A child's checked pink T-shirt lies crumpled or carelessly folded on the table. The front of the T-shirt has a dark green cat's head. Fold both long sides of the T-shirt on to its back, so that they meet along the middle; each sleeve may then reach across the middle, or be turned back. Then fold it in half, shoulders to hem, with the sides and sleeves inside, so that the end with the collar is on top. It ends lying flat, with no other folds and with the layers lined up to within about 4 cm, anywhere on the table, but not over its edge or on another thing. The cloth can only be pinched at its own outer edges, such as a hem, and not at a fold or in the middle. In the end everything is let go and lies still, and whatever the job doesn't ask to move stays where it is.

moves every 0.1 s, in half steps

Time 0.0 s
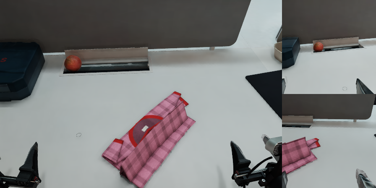C545 R564614325480509598598504520088 L428604313511498599599506490088

R482486497490488493500 L519490491490510505500
R462470493481478487500 L537482485477520508500
R449456490477470482494 L552476480471528512495
R447458490477468482494 L554482478469530514495
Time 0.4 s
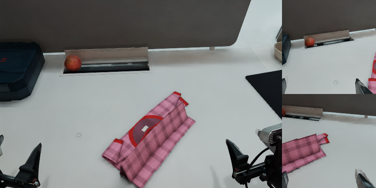C545 R558609324469522593595500531084 L434599311521511597597509478085

R449466488475468482494 L554486476467530514494
R449464486473468482500 L552484476469528514500
R449464486473468480500 L552484476469528514495
R449466486473468480500 L548482478469528514500
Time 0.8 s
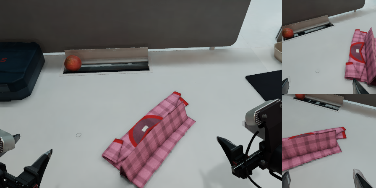C545 R548602322456541580587496550080 L444594307538531587590510458079

R451468484475468482494 L546482477469526514500
R451466484475468482494 L548482476469528512500
R469480488483478489500 L529492482481518509500
R473482488485482489500 L525492484483516509495
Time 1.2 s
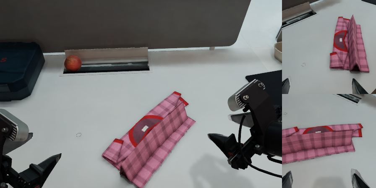C545 R541597321449555566577496563075 L451590304547547575582507444077

R471480486483480489500 L529488484481516509495
R469474490485480489500 L531484486481516507500
R483488489490486493500 L515494489488510505500
R485490489492488495495 L513496491490508505500
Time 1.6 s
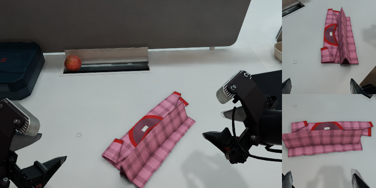C545 R536593319447564556571497570074 L456588303551556566577505437073

R485486491492488495495 L515492489490510503500
R483484493492488495500 L517490491492510503500
R485488491492490495500 L515494491492508503500
R485490491492490495500 L515494491492508503500
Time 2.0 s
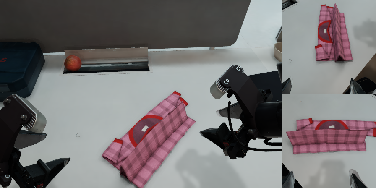C545 R534591319446568550567498574070 L458587301553560560574503432073

R487490491492490495500 L513494493492508503500
R487488491492490495500 L511492493492508501500
R491492491494492498500 L509494493494506502500
R493496491498494500500 L507496492
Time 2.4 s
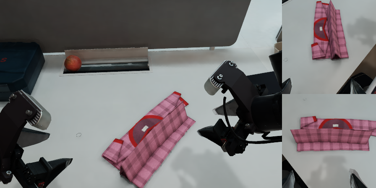C545 R532590318446571546564499577070 L460585301554564556571501430073

R496498494 L502500496
R496496494
R496496496
R498496496
R498496496
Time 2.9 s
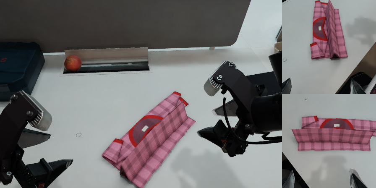C545 R532590318446571545563499577070 L460586301554564555571501430073

hold
hold
hold
hold
R501514512500500500491 L512512501492488501488
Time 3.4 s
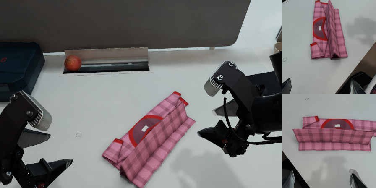C545 R532590318445571545563500578068 L461586300553564555571501430071

R504528526500502500491 L522528504482476503488
R505538535500502500486 L521538508474466502485
R505538537500502500491 L519536511474460502491
R503536536502500500487 L521536510474460502487
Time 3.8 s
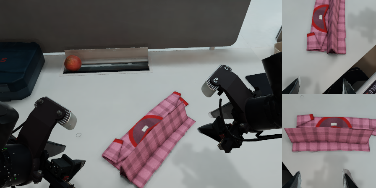C545 R533596323446571545564500577052 L466592301542574552581494442052

R503536538502500500491 L519536510476460502491
R503536538502500500486 L519536508474462502487
R503536538502500500491 L519536508474462502491
R503538536502502500490 L520536506478460502490
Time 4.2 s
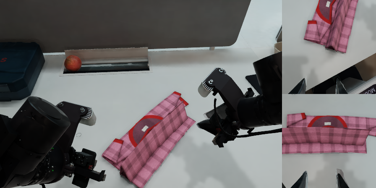C545 R534603330447571545565500576036 L471599302530583547592488462037

R503538536502502500494 L520538506480460504494
R505536537 L517536507485456507500
R505536537 L517536507491454507500
R505536537 L517536507495454510500
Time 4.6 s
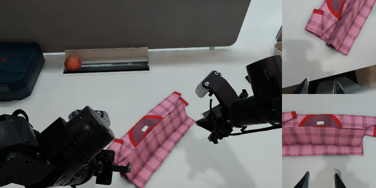C545 R535610336447572546565500576032 L477606303515589544599490486032

R503536536500502500500 L517534509495454510500
R503536534 L515534509495454510500
R505538535 L514534507495454510500
R505538535502500500500 L514534505495454510500
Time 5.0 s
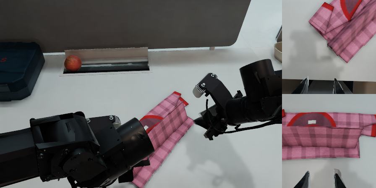C545 R536617342448572546566500575032 L482613304499591541599496512032

R505536537 L516534505495454510500
R505536537502502498500 L514534507501454510500
R505538535 L514534507507456513500
R507538535 L514532507513458515500
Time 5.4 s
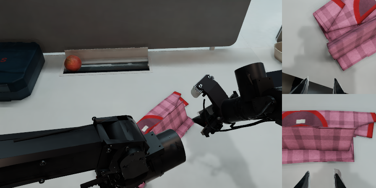C545 R537624349449572546567500574032 L488620305483591538593501537032

R507538535 L514530507515458515500
R505536535502502500500 L512530507517458513500
R505534537 L510530507517458513500
R505532535 L508526507517460515500
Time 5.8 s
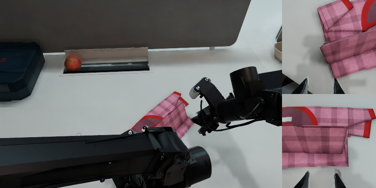C545 R539631355450573547568499574032 L493627306468586539581503559032

R504526530 L506520504515466513500
R502518524502502500500 L500514504513472513500
R501508516 L494504504509484511500
R501508514 L492502503509488511500
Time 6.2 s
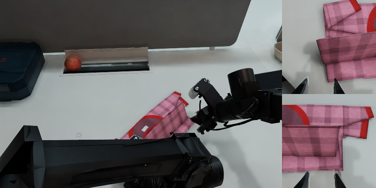C545 R539635359450573547568499573032 L496631306458583538571503571032

R503510514 L494502502507488509500
R503512514 L496504502507488509500
R503512514 L494504502507488511500
R503510514 L494504502507488511500
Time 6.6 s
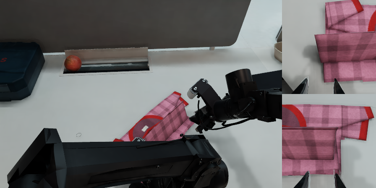C545 R539637360450573547568499573032 L498633307454581537565502576032

R505512512 L494504502507488511500
R503506510 L492498501505492508500
R500502506 L490494501505496508500
L488492501503500508500
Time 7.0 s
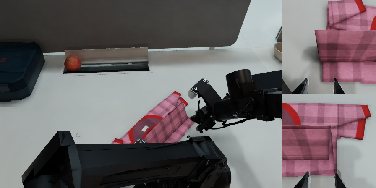C545 R540638362451573548569499573032 L498634307451579536561502579032

L488492501503500508500
L486492501502500506500
L488492501502500506500
L490494501
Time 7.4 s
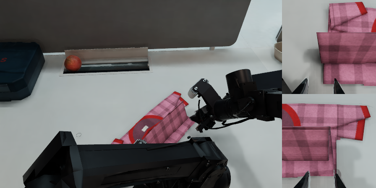C545 R540638362451573548569499573032 L498634307449578537561503579032

L494494502
L496498502
L498498500
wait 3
R489510513498504498500 L487508511498500498500
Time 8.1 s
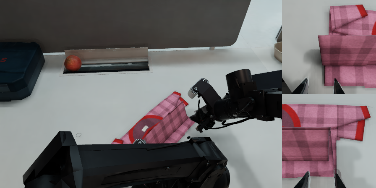C545 R540638363451573548569499573032 L497634307449577537561503579032

R478522526498506496500 L476518522496498496500
R473524532498508494500 L474522528495498492500
R477520532498508496500 L478522526495500492500
R484512527500508498500 L487518517496502494500
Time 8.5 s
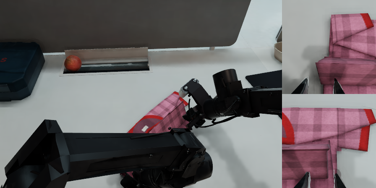C545 R535643367453574548570499571032 L491637312450579534559503580032

R487508519 L491516511
R493504512500504498468 L498512504496502498467
R498500506500502498468 L502506502498500498467
R502498502500502498481 L504504498498500498481
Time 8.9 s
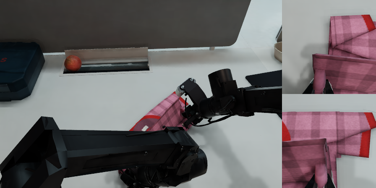C545 R534644369454574548571498570012 L489638313450580534560503580012

R502500502500502498488 L504504498498500498489
R502500502500502498488 L504504498498500498489
R502498502500502498488 L504504498498500498489
R504484498 L506486496
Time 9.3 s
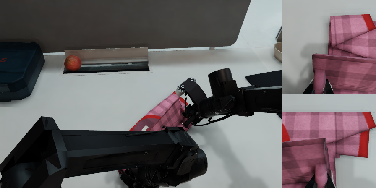C545 R534644369455575549572498570012 L490638313451580534560503580012

R504468494 L506470494
R506454494 L505458492
R506450496 L503454492
R506470496 L500470494
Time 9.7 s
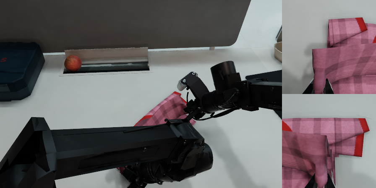C545 R534637368455575549572498570012 L491631312452581534560503580012

R504488496 L498486496
R502496498 L498498496
R502494500
R502494500
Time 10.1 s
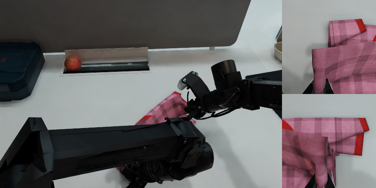C545 R534637368455575548572498570012 L491630312451581534560503580012

R502494500
R500494500
hold
hold
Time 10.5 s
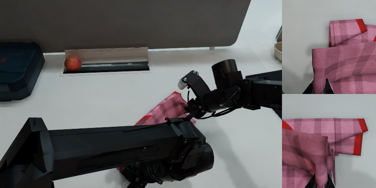C545 R535636368455575549572498570012 L491630312451581533560503580012

R501466510502504502490 L484468527498510500490
R503432518504508504490 L470436552496522500490
R502410524508514505490 L456414573498528502490
R504416524506520504490 L456412581502532504490
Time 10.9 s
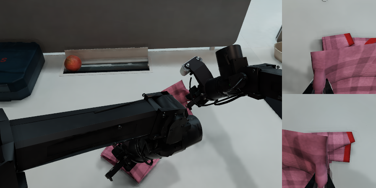C545 R535623372456572554575497566012 L485619321456582536568504573011

R504426524502526504490 L456418579503532508490
R502428524502528504490 L458420583505532508490
R498428526504528506490 L459420587509532509490
R500428528506530506490 L459422589511532509490
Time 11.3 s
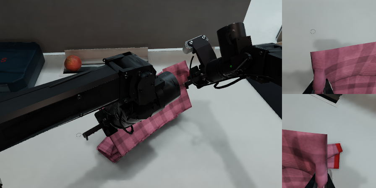C545 R535609378463569563585497553012 L477605335461581545580505560011

R498432530508530507490 L461422593513532509490
R496434532510530507490 L461424595515532509490
R493438534512530507490 L462426597517530511490
R493442536512530507490 L464426600519530511490
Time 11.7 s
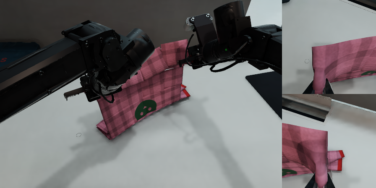C545 R534595384472562573592497538012 L470593351467576556589505546011

R493446538514530505490 L466428604521530510490
R491446539516530505490 L468428606521530510490
R493454538516528505490 L477436596522526506490
R493462536516524505490 L481446585520524506490
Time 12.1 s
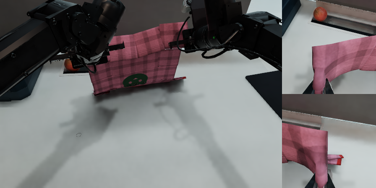C545 R532585390482555582597497523012 L463582367474568568595504532011

R493464534516524505490 L488460577518522505490
R491462533518522505490 L488458579520520504490
R491460533520522504490 L488456581522520502490
R493462536520520504490 L488454581522520502490
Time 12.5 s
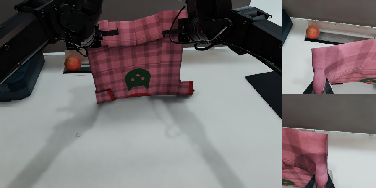C545 R530579395491546588599497512012 L460576380482562576598504520011

R491462539520520504490 L488454581524518502490
R489462541522518504490 L490454581524516502490
R489464539520516504490 L490456575524514502490
R494474528516512503490 L496466554518510501490
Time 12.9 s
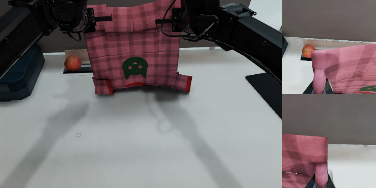C545 R528573402498537593600497504012 L456571392488554583599504512011

R496476530514508503490 L497468544518506501490
R495476534516506503490 L497466540520504500490
R493478536516504503490 L495468540520502500490
R498480532512504501490 L493468536518500499490
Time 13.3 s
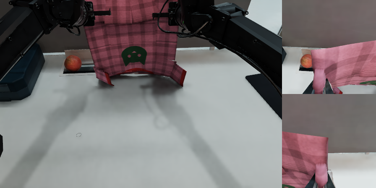C545 R526570407498531595600499502012 L456568397489548587599504511011

R498480526510504501490 L496472532516500499490
R500484520510504501490 L496474526514502499490
R499488518510504501490 L498476524512502499490
R498488520508504501490 L498474524512502499490
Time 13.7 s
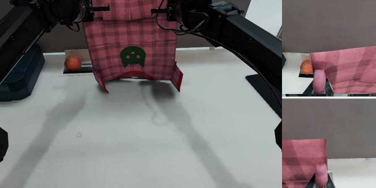C545 R525569410499527596600499502012 L455567400489545589599504510011

R500488520508504501490 L496476524512500499490
R501488516508502501490 L496482520512500499490
R503492512506502500490 L499484516510500499490
R501492508 L499484512510500499490
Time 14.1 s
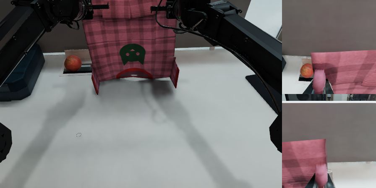C545 R525567413499525597600499501012 L454566403489543590599503511011

R500494506 L499482510508500499490
R500496504 L499484508508500499490
R500496504 L499484508508500499490
R500496504 L500488506
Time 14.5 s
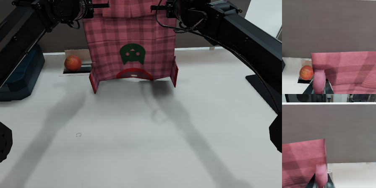C545 R525567413499524597600499501012 L455565403489541591599503511011

L500488504
L500494502
L500496500
hold
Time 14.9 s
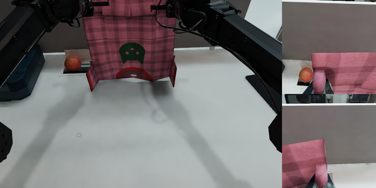C545 R525567413499523597600500501012 L455564404489539591599502511011

hold
hold
hold
hold
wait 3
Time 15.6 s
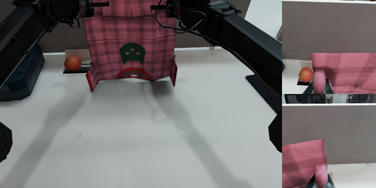C545 R525567413500523597600499501012 L455564404489540591599502511011

R500504474492502499490 L502502474492502501490
R504508448484502499490 L504506448484502501490
R506518426478502498490 L506516428480500498490
R508520420480502498490 L508528424478500498490
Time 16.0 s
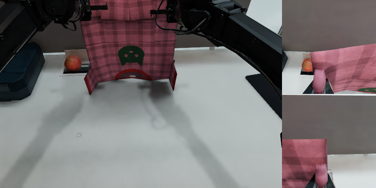C545 R525568404500531595600498500012 L455564394490547588600504509011

R510534423480502498490 L506540426478498498490
R510542425480502498490 L504546428480498498490
R508528452486502501490 L501532456488498499490
R508528454484502501490 L501530458486498499490
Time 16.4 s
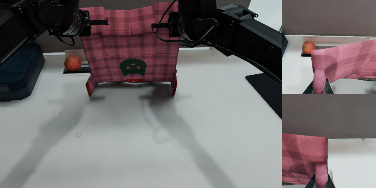C545 R526574393501540592600497500012 L456570383491556583600504508011

R510540445480502500490 L502542448480496498490
R509546438476502498490 L504546442476498498490
R509550440476502498490 L504552444476498500490
R509558440476502498490 L502562444476498500490
